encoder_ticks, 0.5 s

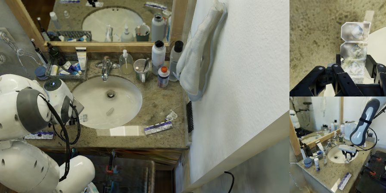R joints 44 10 -26 -157 12 165 83, 367 101 50, -3 -2 -100, 97 22 -3, 45. Camera -65 -288 1186, 46 4 -89, 7 -100 -1
2551,2162,1757,257,2181,3922,2997,45

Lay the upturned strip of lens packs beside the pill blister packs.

2626,2191,1800,302,2202,3911,3148,5
